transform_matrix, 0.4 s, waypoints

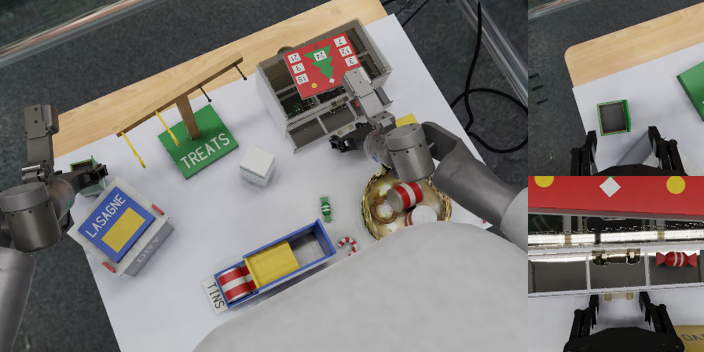R 376 -282 19, 50 1 -87, 2 -100 0, 50. L 490 212 133, 48 -14 -87, -27 -96 0, 63. Camera 123 31 1012, 24 -12 -96, -44 -90 0
right matrix: 0.866 0.019 0.500 0.376 0.016 -1.000 0.009 -0.282 0.500 0.000 -0.866 0.019; gripper: 0.050
left matrix: 0.836 -0.268 0.479 0.490 -0.231 -0.963 -0.136 0.212 0.498 0.003 -0.867 0.133; gripper: 0.063

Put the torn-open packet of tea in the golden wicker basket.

right matrix: 0.865 0.014 0.501 0.376 0.015 -1.000 0.002 -0.281 0.501 0.005 -0.865 0.019; gripper: 0.048
left matrix: 0.852 -0.209 0.480 0.498 -0.183 -0.978 -0.101 0.218 0.490 -0.002 -0.872 0.124; gripper: 0.064
